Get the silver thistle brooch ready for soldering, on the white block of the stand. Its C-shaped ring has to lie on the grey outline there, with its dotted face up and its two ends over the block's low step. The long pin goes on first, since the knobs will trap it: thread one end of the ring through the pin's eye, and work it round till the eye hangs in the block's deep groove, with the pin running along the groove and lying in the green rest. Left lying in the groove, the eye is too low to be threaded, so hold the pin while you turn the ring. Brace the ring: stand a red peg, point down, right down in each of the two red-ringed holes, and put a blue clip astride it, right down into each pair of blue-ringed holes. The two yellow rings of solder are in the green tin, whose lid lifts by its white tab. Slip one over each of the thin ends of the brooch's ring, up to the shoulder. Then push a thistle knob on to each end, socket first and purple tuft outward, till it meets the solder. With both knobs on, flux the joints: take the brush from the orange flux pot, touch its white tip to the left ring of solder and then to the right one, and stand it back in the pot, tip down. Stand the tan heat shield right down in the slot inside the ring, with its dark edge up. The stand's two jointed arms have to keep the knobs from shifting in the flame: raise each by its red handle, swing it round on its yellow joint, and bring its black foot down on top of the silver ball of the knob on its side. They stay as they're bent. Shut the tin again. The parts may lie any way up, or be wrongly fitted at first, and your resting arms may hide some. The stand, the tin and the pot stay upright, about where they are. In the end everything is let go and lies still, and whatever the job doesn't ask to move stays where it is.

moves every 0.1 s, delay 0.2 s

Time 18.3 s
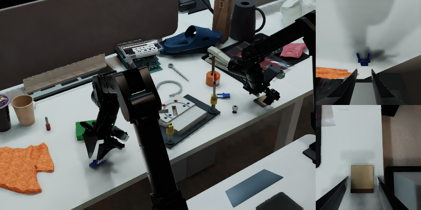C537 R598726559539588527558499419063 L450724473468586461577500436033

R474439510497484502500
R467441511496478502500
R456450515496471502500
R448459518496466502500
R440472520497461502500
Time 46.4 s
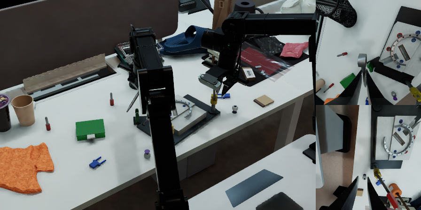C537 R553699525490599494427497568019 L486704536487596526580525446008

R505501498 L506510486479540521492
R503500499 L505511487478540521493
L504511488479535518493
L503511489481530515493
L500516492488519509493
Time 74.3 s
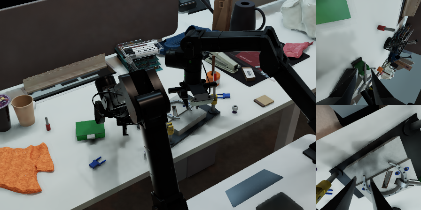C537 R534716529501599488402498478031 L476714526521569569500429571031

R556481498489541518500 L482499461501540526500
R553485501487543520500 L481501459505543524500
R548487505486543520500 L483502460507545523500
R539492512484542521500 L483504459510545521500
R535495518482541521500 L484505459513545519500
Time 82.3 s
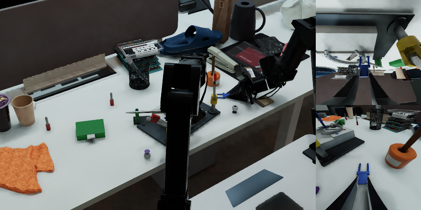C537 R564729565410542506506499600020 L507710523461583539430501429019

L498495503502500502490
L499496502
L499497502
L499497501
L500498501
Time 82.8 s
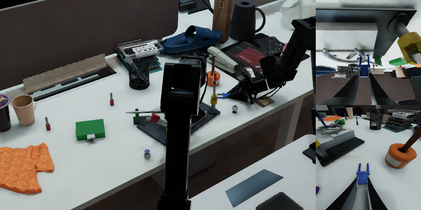C537 R564729565410542506506499600019 L507709523459582540430500429019

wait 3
L500501500
L500503499499499499490
L500505499
L500507499
L500510499
L500512499
L500516499
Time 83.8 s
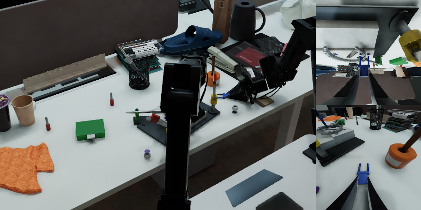C537 R564729565410542506506499600019 L507709524459581541430500429019

L500519499
L500516500
L500515500
L500515500
L500515500
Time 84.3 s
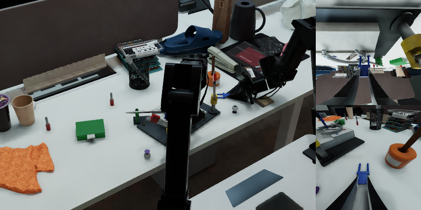C537 R564729565410542506506499600020 L507711524458581541430500429019

L500515500
L500515500
L500515500
L500515500
L500515500
L500515500
L500515500
L500515500
L500515500
L500508500498500497490
L500502499497500497490
L500497499497500497490
L501491498497500497490
L501495497497501498490
L500500496497500499490
L500504497
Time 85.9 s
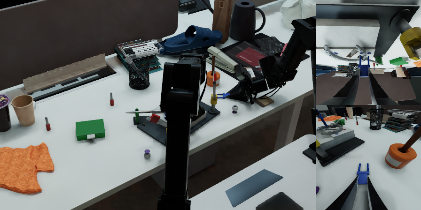C537 R564729565410542506506499600020 L507708524460582540430501429020

L500503498
L500504498
L500504498
L500504498
L500503499
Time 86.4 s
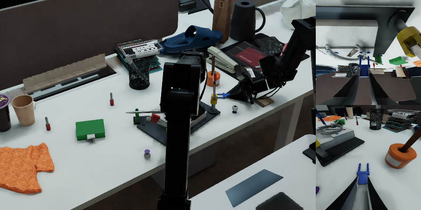C537 R564729565410542506506499600020 L507708524460583539430500429020

hold
hold
hold
hold
hold
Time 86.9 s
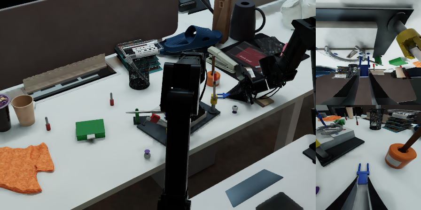C537 R564729565410542506506499600020 L507708524460583538430500429020

L500502500
L500504499
L500506499
L500506500
L500506502
L500507502
L500511502
L500514501
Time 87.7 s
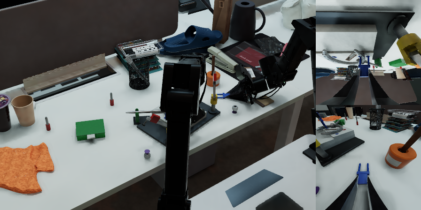C537 R564729565410542506506499600020 L507711523460584538430499429020

L500510500
L500504500
hold
hold
R500492500 L500501500500501500514
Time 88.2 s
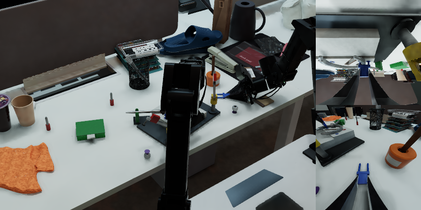C537 R564729565410542506506499600020 L507714524460583538430500428020

R500484499 L500500500500501500510
R505474489506496497490 L502486499501500499507
R510468480511493493490 L503472497502499499500
R514460467518488488490 L494458502508488493500
R515456459522484484490 L486452507514478487500
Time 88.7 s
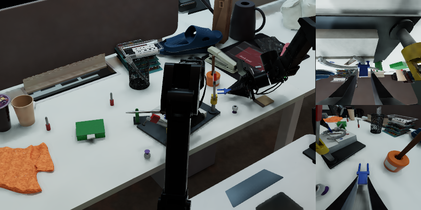C537 R566719563411544506502491600020 L507711523461584538430500428029

R512456455526478481490 L476462511519469480500
R509458456529475479490 L472472513522465477500
R503465461530473478490 L472482516524463475500
R499471466529471478490 L473484519525463475500
R492480473528470479490 L474486520526463474500
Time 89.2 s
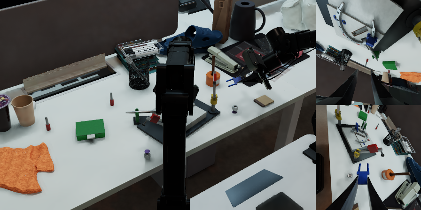C537 R570696545424565502463454581020 L497697528464582544473536411029

R487486478527469479490 L473488520527464473500
R480493485527468480490 L473492521528464472500
R476498490526467480490 L472494521527464472500
R470504495525466480490 L472496522528465471500
R466508499525465481490 L471501522528466470500
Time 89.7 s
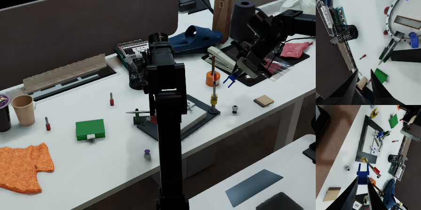C537 R561688536446584502419447526020 L484695536467576555541564436029

R461515504524464481490 L471507522528468469500
R458518507523463481490 L470508523528468469500
R452524511522462481490 L471511524529469469500
R449527513522462481490 L470514524530470468500
R455528514519468483490 L470522523530473468500
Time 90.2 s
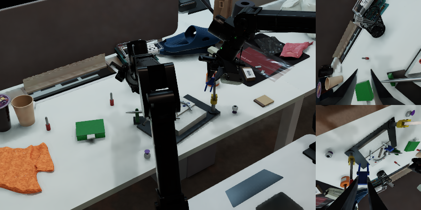C537 R540694538468594509412474460020 L470700545467566567587548495029

R463526513515473485490 L470527523530474468500
R482525509509484490490 L478528519523481476500
R495527504505492494490 L485525515518487484500
R501516502503497497490 L494510510511494492500
R499507502 L498499506507498497500
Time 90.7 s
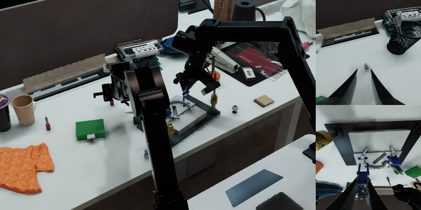C537 R524707542480597516430497428020 L458715553466555576592504539029

R500502501 L500491504504500500500
R501502501 L499493503503500500500
R502502501 L499494503
R502502502 L499494503
R501501501 L499494503
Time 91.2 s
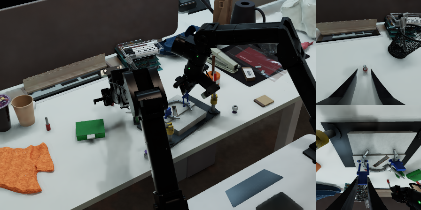C537 R524708543480596517431498427020 L458717554466553577592500540029

L500495502
L500496501
L500497501
L500498501
hold
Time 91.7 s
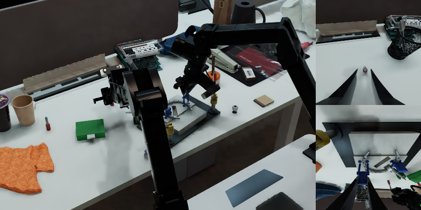C537 R524708543481596518431500427020 L458716554466552578591500540029

hold
hold
R501502500 L500499499500502501493
R501504501 L501498498500505501493
R501505501 L500499498500504501495
R500504502
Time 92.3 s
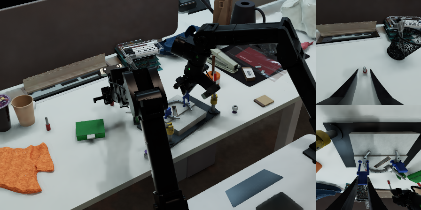C537 R524709543481597518431500427020 L458715554467551579592499538023

R500504502 L499509503
R500504502 L499516507
R499505501 L498522509
R500506501 L498524508
R500510500 L498515505
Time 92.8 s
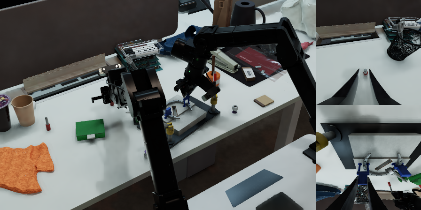C537 R524711543481597518432500427020 L457718556468551580593499537022

R500512500 L499508502
R500508500 L500504501
R500504500 L500504501
L500505500
L501506499
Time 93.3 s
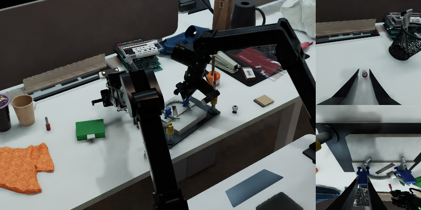C537 R524714543481596518431500427020 L457720558468551580593499537022

L501506499
L501504499
L500503499
hold
hold
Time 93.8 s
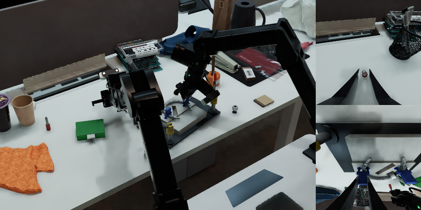C537 R524714543481596518431500427020 L457721557468551580593500537022

hold
R500500500500500500514 L500501500500500499478
R500500500500500500511 L500500500500500500478
R500500500500500500507 L501500500500500500490
L500500500500500500493
L499500500500500500493
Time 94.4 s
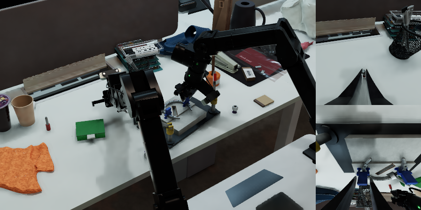C537 R525715543481596518431500427030 L457721557469551580593500537008

L500500500500500500493
R501487499500501501500
R502474498499502501500
R497464498496514507500
R493460498494525512500
R489466498490535516500 L500490500
R488471497487540518500 L500481499500500499493
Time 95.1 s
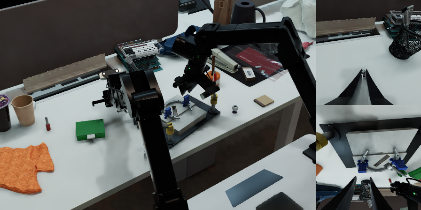C537 R523705543476595518422492438030 L457721557469551580593500537008

R486476497485542519500 L502479496503498488493
R483477498484542520500 L504477495507495477493
R482478498482542521500 L505481491508492465493
R482479498481541522500 L507483488507490457493
R482480498480540522500 L509483487506489453493
